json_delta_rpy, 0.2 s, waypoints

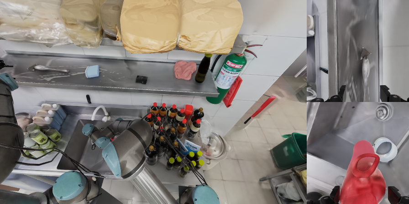R 374 272 580, 19 -32 -93, 86 51 0, 80. L 437 727 1186, 82 1 -58, 57 1 82, 59. Camera -95 -60 1669, 65 3 -76, 9 -100 3

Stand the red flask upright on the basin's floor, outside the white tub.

{"right": {"position": {"x": -0.6, "y": 2.9, "z": -130.0}, "rotation": {"roll": 0.0, "pitch": 0.0, "yaw": -0.5}, "grip": 0.46}, "left": {"position": {"x": 0.0, "y": 0.1, "z": -0.1}, "rotation": {"roll": 0.0, "pitch": -0.1, "yaw": 0.0}, "grip": 0.68}}
